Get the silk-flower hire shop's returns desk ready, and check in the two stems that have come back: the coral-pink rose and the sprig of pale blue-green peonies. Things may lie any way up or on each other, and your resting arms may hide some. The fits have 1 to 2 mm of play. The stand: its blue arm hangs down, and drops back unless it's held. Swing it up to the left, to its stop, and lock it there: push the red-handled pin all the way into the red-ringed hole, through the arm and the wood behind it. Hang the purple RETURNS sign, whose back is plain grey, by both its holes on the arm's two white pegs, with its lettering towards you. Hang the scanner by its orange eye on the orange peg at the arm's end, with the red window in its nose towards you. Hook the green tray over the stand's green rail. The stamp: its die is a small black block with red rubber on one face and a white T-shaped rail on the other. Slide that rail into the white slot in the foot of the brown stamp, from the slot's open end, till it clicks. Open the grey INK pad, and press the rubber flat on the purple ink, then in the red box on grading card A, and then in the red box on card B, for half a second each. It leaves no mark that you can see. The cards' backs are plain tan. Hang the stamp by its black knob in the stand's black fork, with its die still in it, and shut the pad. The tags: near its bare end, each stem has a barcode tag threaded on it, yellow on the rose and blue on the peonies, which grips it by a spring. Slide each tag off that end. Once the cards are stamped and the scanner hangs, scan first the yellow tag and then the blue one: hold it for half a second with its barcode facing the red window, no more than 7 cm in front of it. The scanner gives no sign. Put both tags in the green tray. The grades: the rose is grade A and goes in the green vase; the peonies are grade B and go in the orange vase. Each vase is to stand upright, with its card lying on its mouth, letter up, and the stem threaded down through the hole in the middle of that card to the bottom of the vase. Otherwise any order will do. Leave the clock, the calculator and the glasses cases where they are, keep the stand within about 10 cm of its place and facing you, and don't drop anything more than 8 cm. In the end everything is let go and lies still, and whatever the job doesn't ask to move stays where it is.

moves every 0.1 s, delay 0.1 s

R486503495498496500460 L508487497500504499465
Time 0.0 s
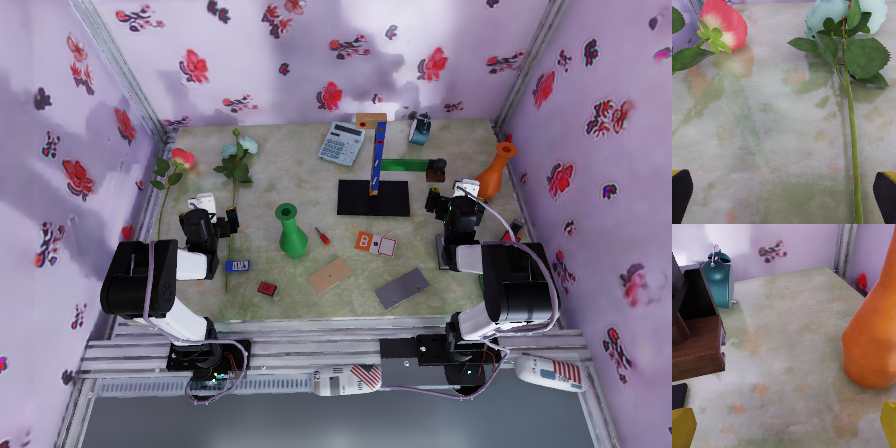C559 R580707398524531592597502474093 L408717394478540589598509520093

R471505490497492499460 L515475494500508499465
R467506488496491499464 L518468493501510499482
R463505485496490499483 L523461493502512498500
R465503485496491498491 L527464492500515499500
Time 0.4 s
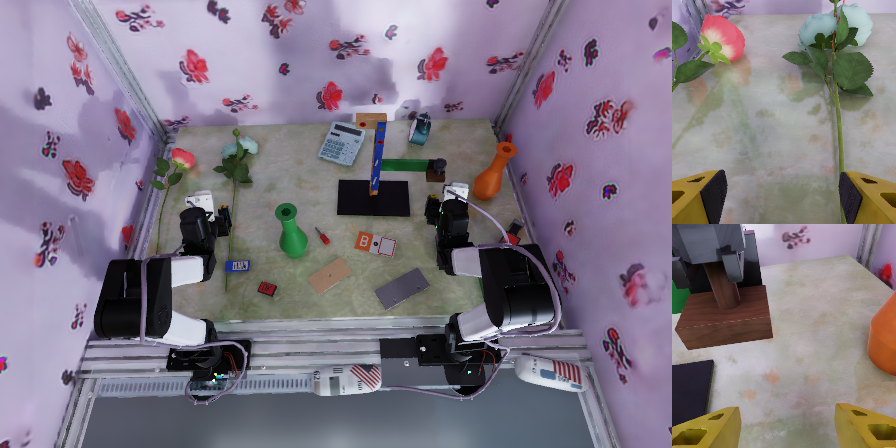C559 R570710395515535593599501484038 L411709392483539591599507516058

R462505483495491498500 L529462492499516499500
R474504486496494498500 L524468495499514500500
R476505485496495498500 L525468494499514499500
R474506484495495498500 L527469491498515499500
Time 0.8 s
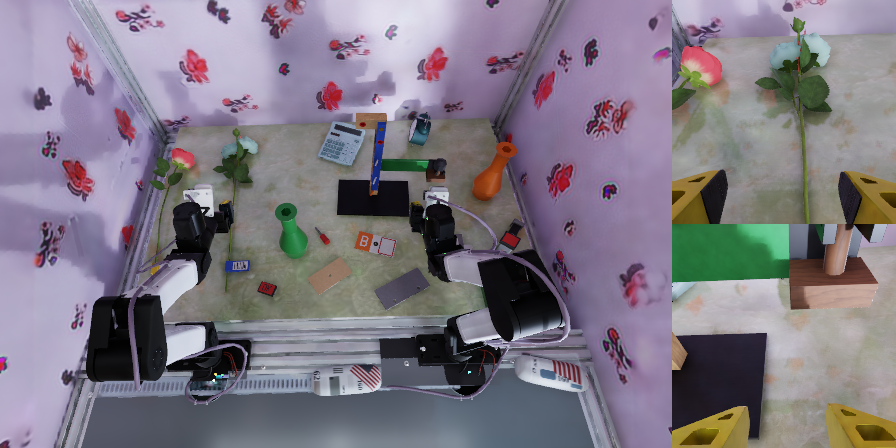C559 R558712391504539592600499497038 L417700390494539592600505504058

R466506482495493498500 L530461489499516499500
R476504486496496499500 L525464492501514500500
R477504487496496499500 L525464492501514500500
R474503487496496500500 L526466490499515500500
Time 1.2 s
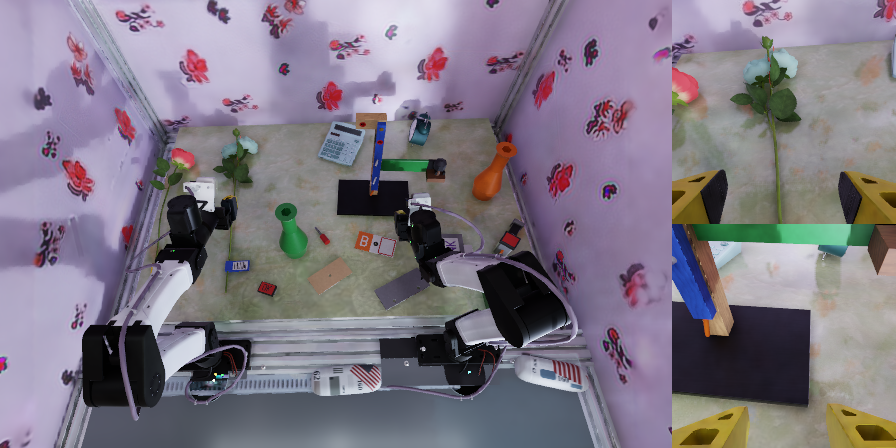C559 R547715386494544589600496508038 L423690388505539592600504493058

R465502486496493500500 L529458488500516499500
R475499491498496500500 L524461490502514499500
R475497493498497500500 L524461488502514499500
R470496494498496500500 L526464486500515499500
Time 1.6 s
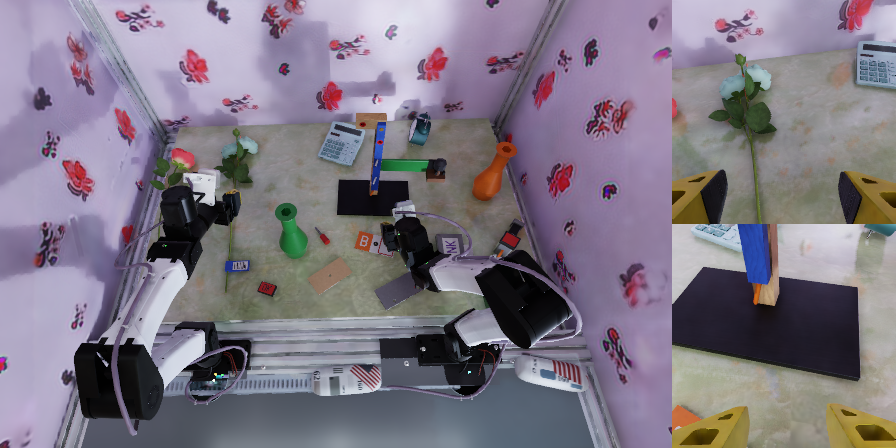C559 R536718381486549586598495519038 L429681386516539591598502482058

R461497492497493500500 L529456485501516499500
R472499495498496500500 L525460487503514499500
R474503494497497499500 L523463486503513500500
R471505493496496499500 L522467486501513500500
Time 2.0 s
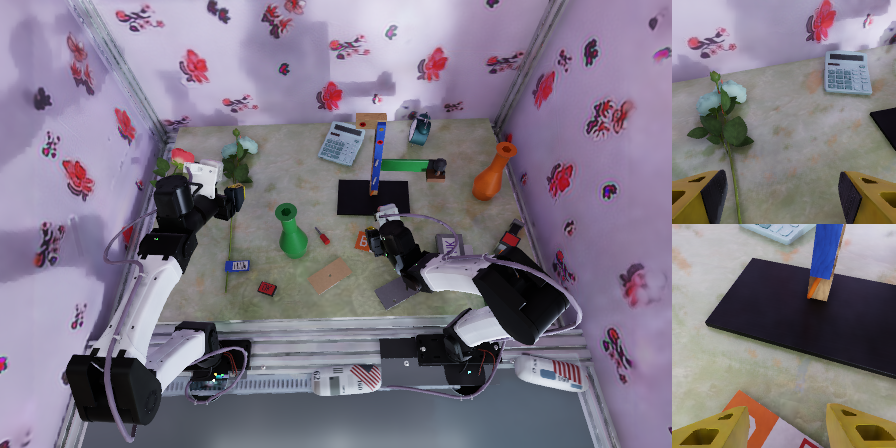C559 R525718377477552582595496529038 L435671384526538588596500471058

R461504491495493499500 L524462485502514499500
R470500495497496500500 L520465488503512499500
R470501494497495500500 L514478490502509500500
R469504492496495499500 L510489492501506501500
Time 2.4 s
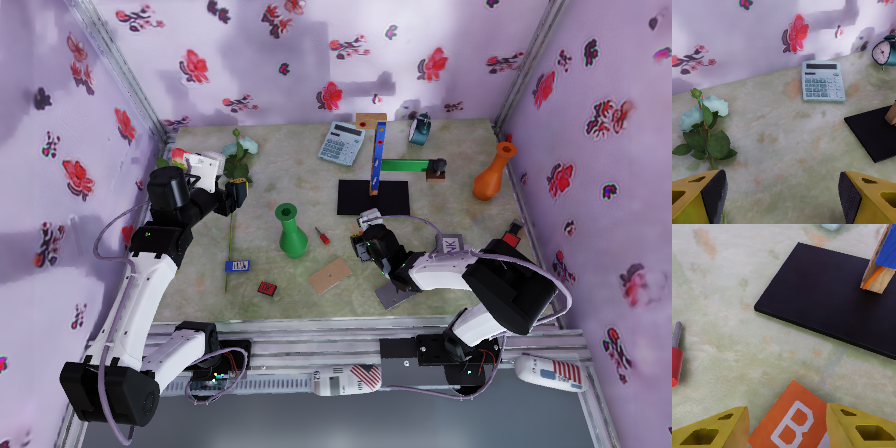C559 R514720373470555578592496539038 L440663382534537586593500463058

R464505491495493499500 L507492493501505501500
R468503492496494500500 L507489495502504500500
R473502494496495500500 L506488496503504500500
R477503494496496500500 L506487496503504500500
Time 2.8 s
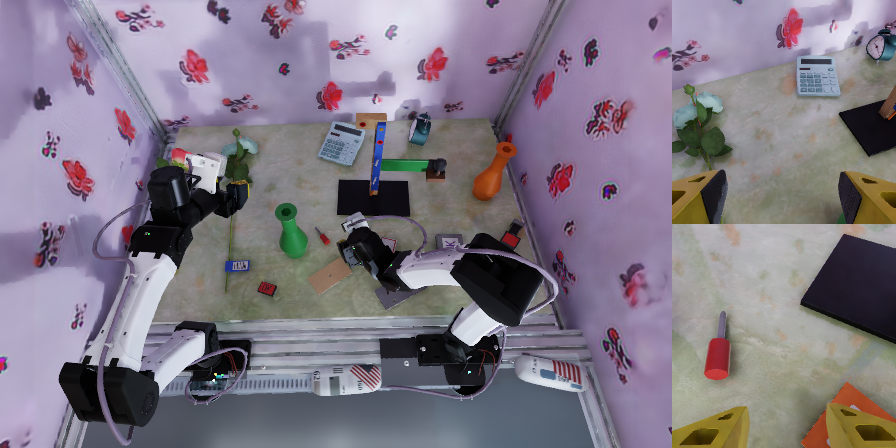C559 R505722370464559573589496546038 L440664381535539585593499462058

R478502494496496500500 L505488496503503500500
R481502495497497500500 L503490497503502500500
R484501496497497500500 L502494498
R486501497497498501500 L500496498
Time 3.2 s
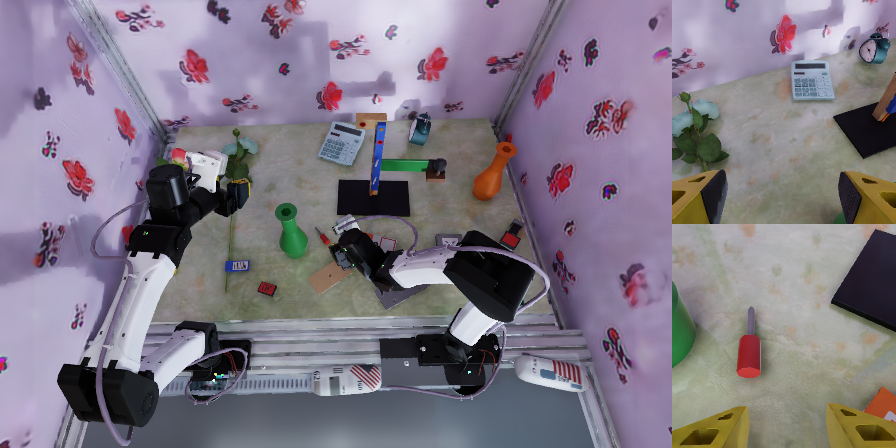C559 R500723368462561570586496550038 L442662381537537585591500460058

R486501497497498501500 L500498499
R485501497498498501500
R485501497498498501500
R488500498
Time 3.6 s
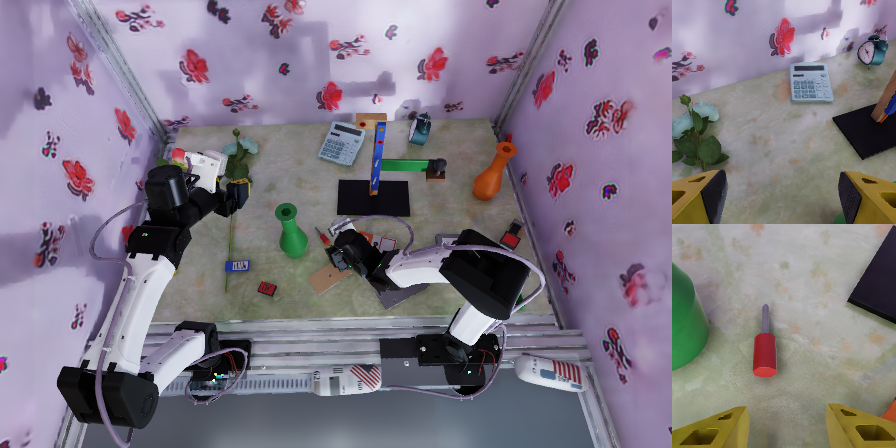C559 R497723367460562568585497553038 L442661380538537585591500459058

R491499499
R492498500
R493498500
R493498501
R494498501
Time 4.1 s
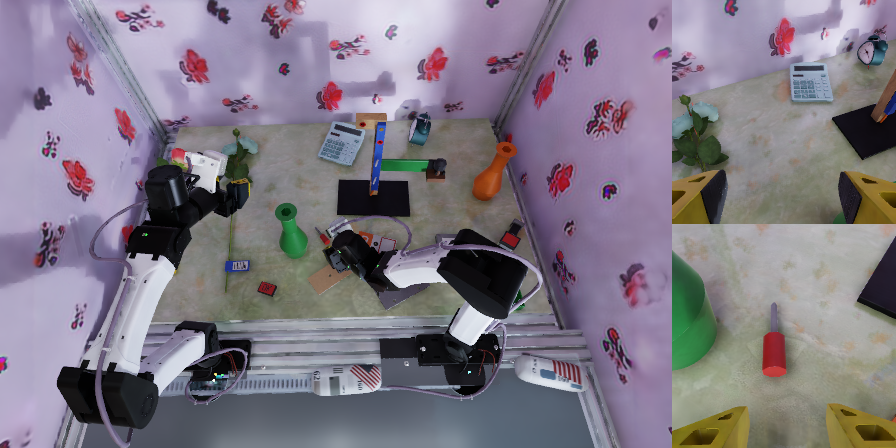C559 R496723367459562567585498553038 L442661380538537585591500459058

R495499500
R497500499
hold
hold
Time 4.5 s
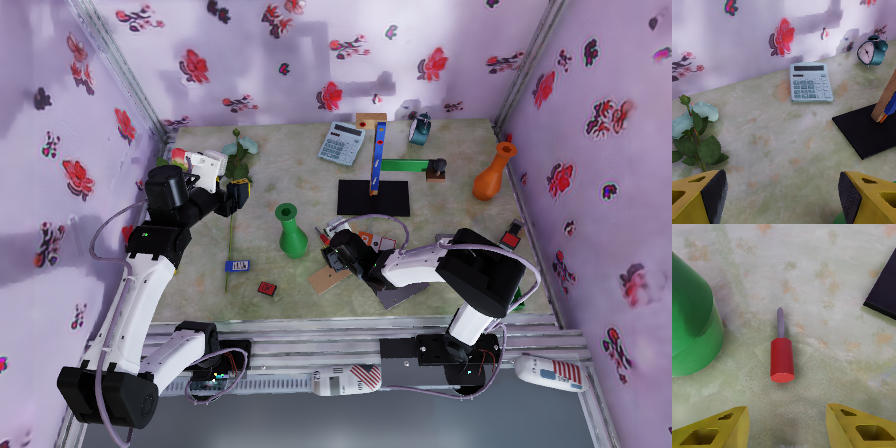C559 R495723367459562567585499553038 L442661380538537585591500459058

hold
hold
R499501503
R497504505
R493509509500499500500
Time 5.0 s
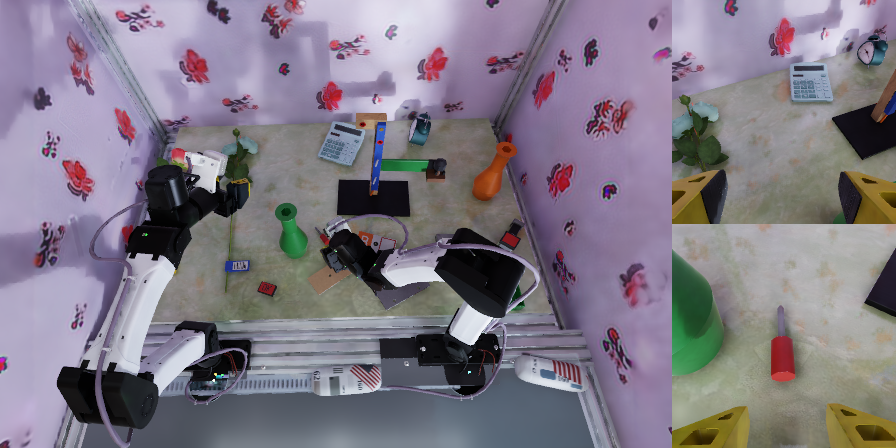C559 R494724367460563567585498553038 L442661380538537585591500459058

R490510513
R491505513502498502500
R491500514503498503500
R491498516504499504500
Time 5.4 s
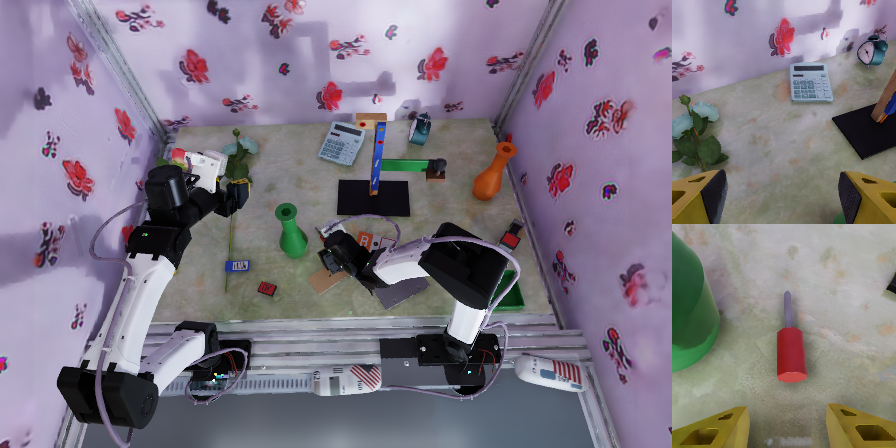C559 R492729368460566564584498554038 L442661380538537585591500459058

R490499517504499503500
R492499515504499503500
R494497513504498503500
R494497513505499503500
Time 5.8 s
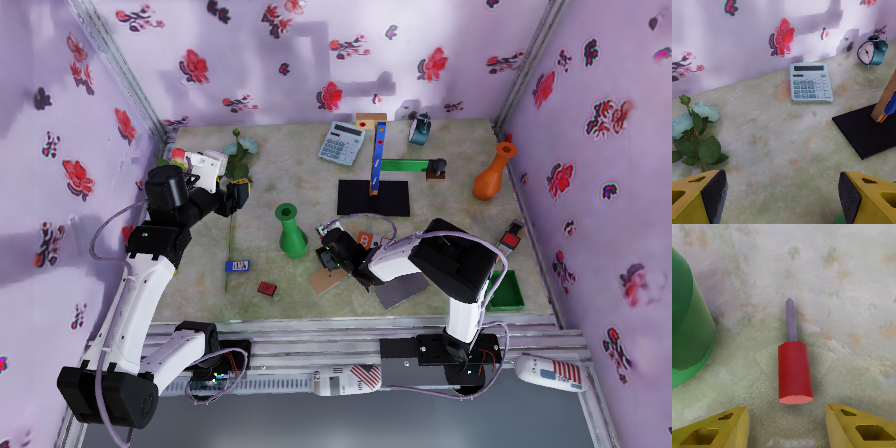C559 R490732370460566564584499554038 L442661380538537585591500459058

R493497514505499502500
R494497513504499502500
R495496512504499502500
R497496511504499502500
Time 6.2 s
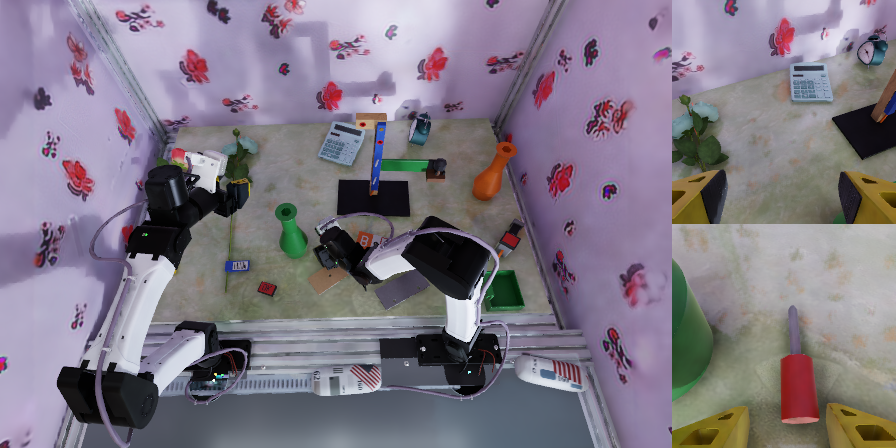C559 R489732372459565564584500554038 L442661380538537585591500459058

R498496509504499501500
R499496508504499501500
R500496507503499501500
R500496507503499501500
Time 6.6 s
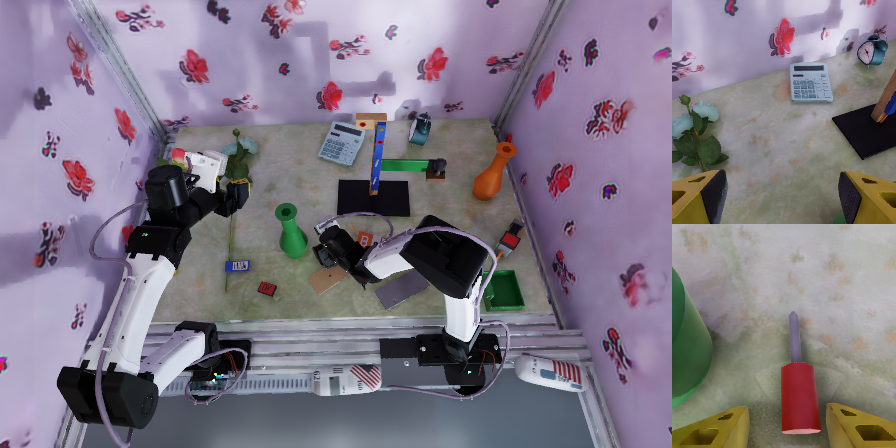C559 R488733373459564564584500554038 L442661380538537585591500459058

R500496507503499501500
R500496506503499501500
R499497504
R499498502
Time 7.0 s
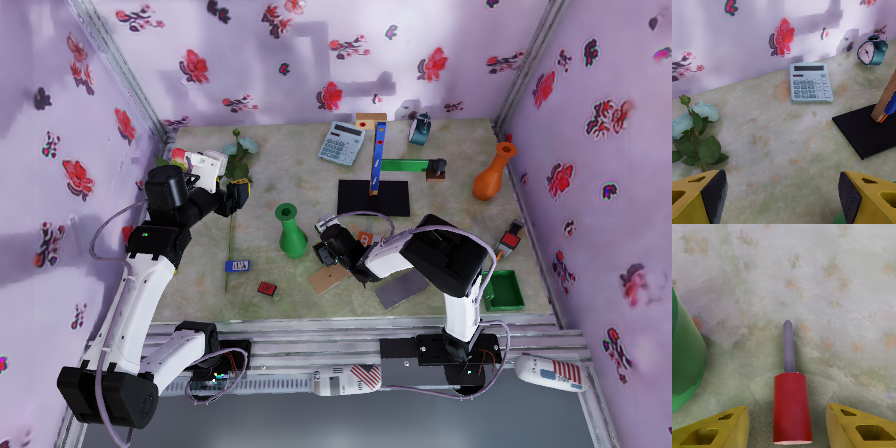C559 R488732374458563566584499555038 L442661380538537585591500459058

hold
hold
hold
hold
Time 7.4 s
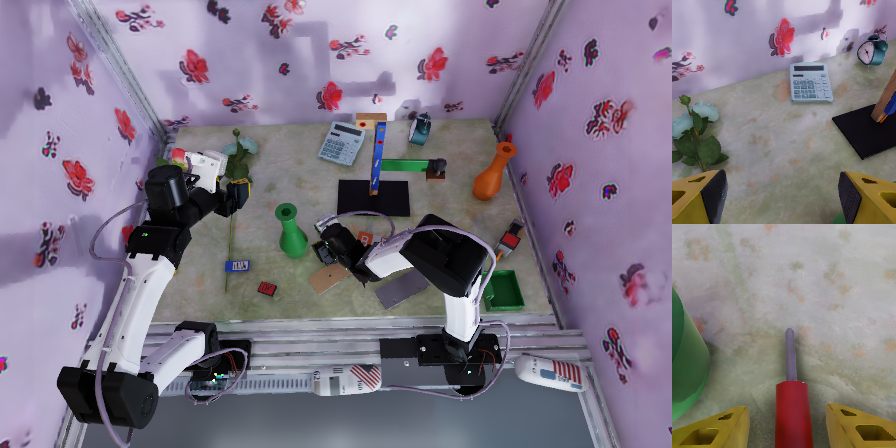C559 R488731375457562566583499555038 L442661380538537585591500459058

R501501499
R501501499
R501501499
R501501499
hold
R501501499
hold
R501501499
R501501499
R501501499
R501501499
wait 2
R501501499500500500470
R501501499500500500470
R501501499500500500487
R501501499500500500492
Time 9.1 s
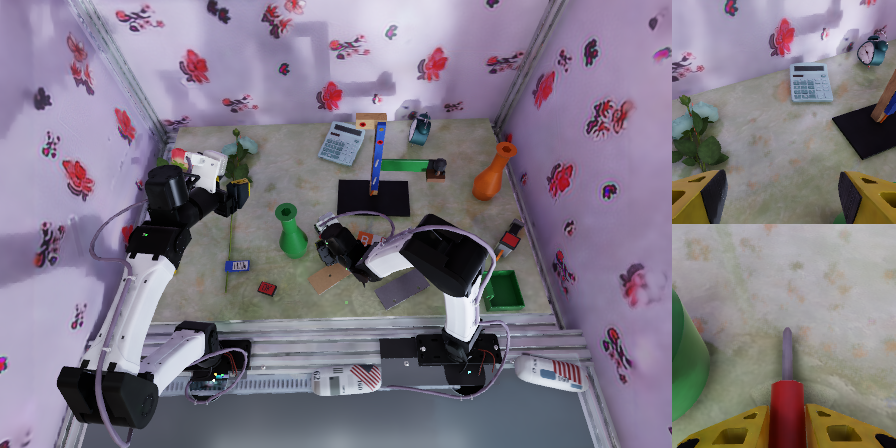C559 R488731375457562566583499555017 L442661380538537585591500459058

R501501499500500500492
R501501499500500500492
hold
hold
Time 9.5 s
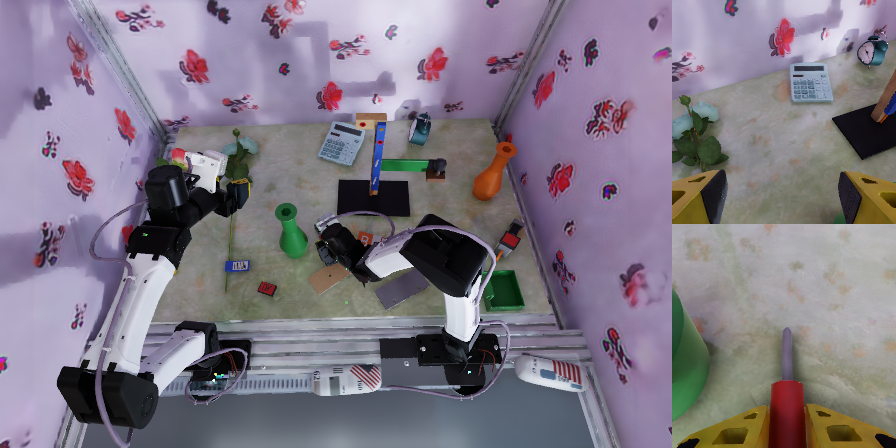C559 R488731375457562566583499555017 L442661380538537585591500459058

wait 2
R501497499
R501493499
R502479500499501501490
R504466500499501503490
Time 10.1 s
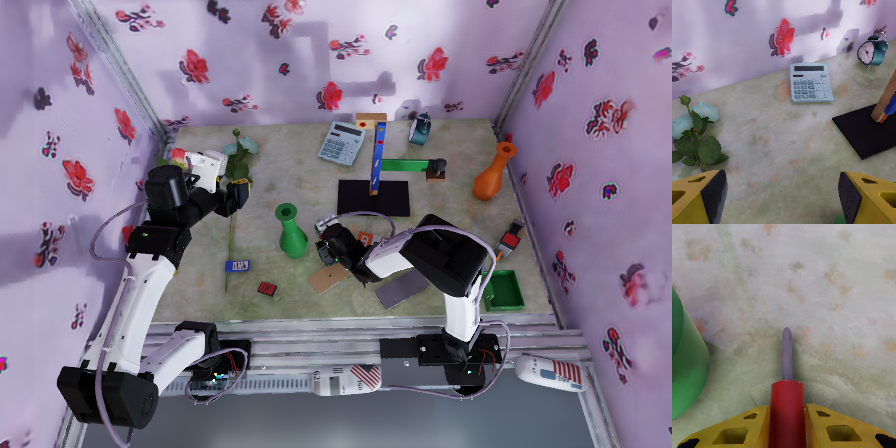C559 R488731375457562566583499555017 L442661380538537585591500459058

R509454501498504509490
R512444505498506516490
R517447505496508521490
R521456503494508523490
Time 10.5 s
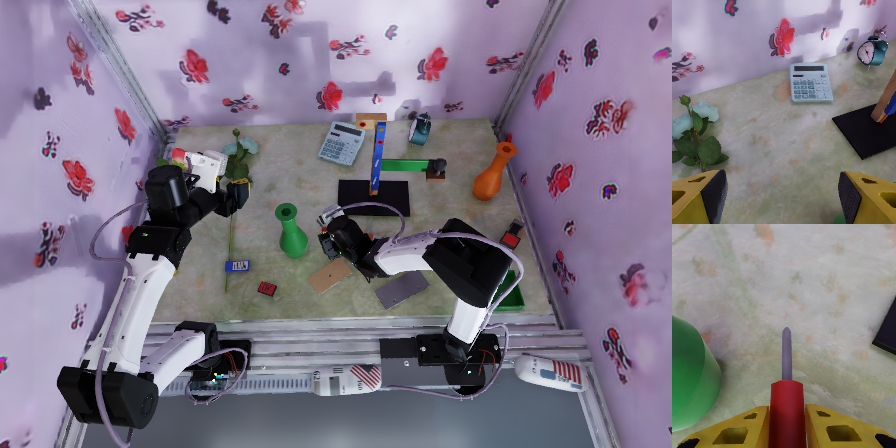C559 R492717376454557568585508551017 L442661380538537585591500459058

R522461501493508525490
R521460501493508527490
R518455501495508528490
R517451502496507530490
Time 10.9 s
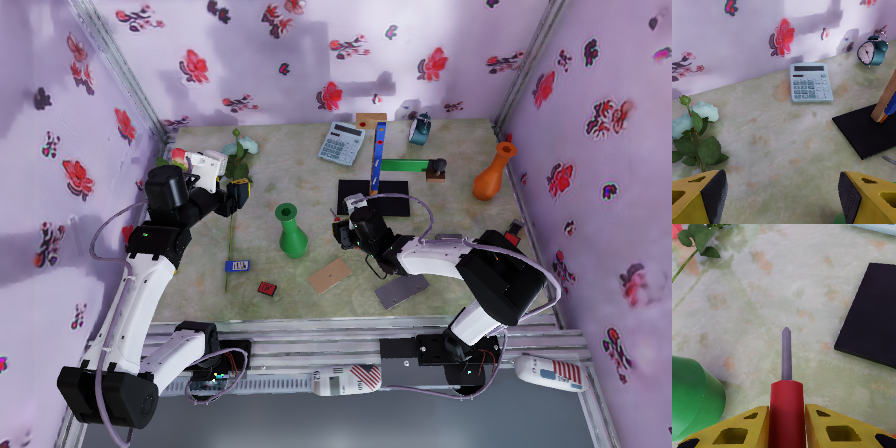C559 R501709377450552569586530541016 L442661380538537585591500459058

R516450502496507531490
R517450503496507531490
R516447503497507531490 L507497501501499500500
R516446503498507532490 L514494501503498500500
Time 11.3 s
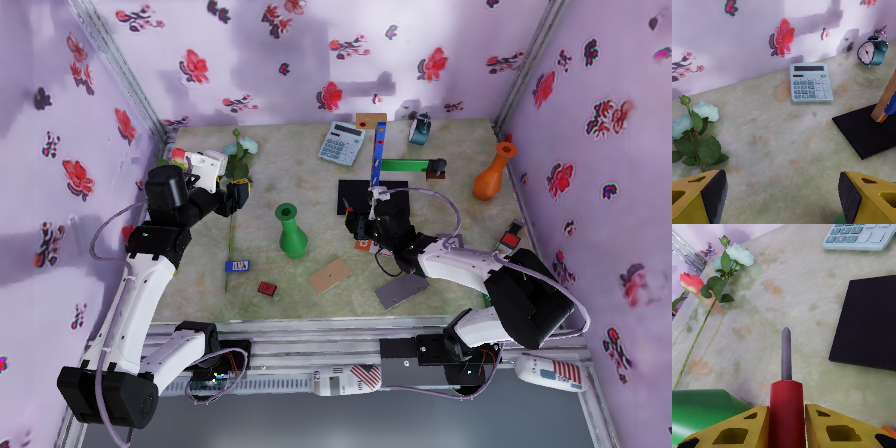C559 R509699379445543572580553529016 L442661380538537585591500459058

R515449502499506530490 L525489503506495500500
R513452501499506528490 L530485506508491499500
R510457501500504524490 L525484508508488498500
R510457501500504523490 L523484513509485498500
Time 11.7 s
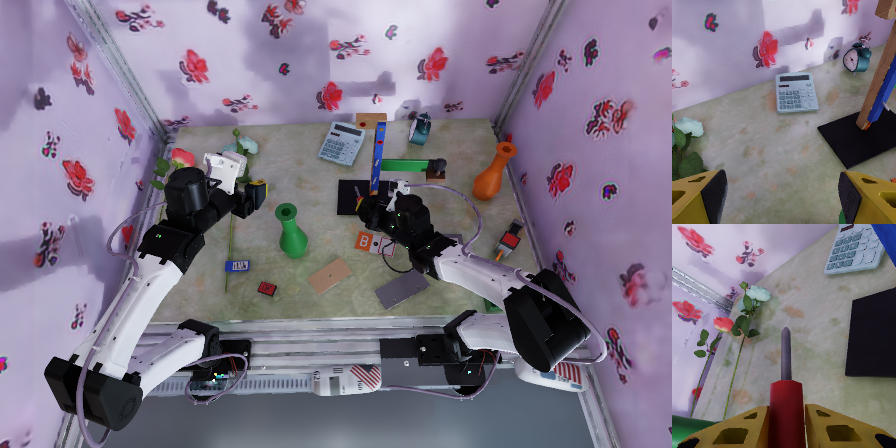C559 R515689380443533575567571520016 L456657378540531586590504457058

R511458501501504522490 L523484516509483498500
R512457501501504522490 L528482516510482498500
R508464499502502518490 L514482514508485497500
R508464499502503518490 L513474515510484496500
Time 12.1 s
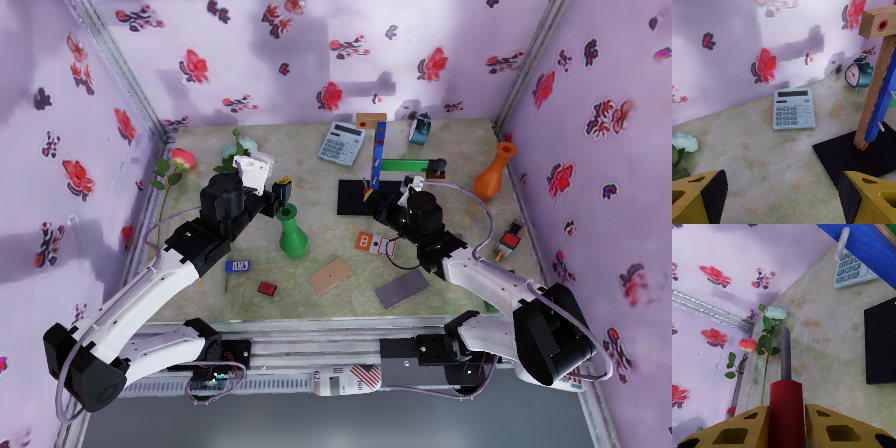C559 R519682381443526578556582513016 L468658379533527591593509464058

R509462499502503519490 L518467515512484495500
R513458500502504520490 L531465513514485495500
R516453501502505522490 L535475513513486496500
R517451501502505524490 L532483516512485495500
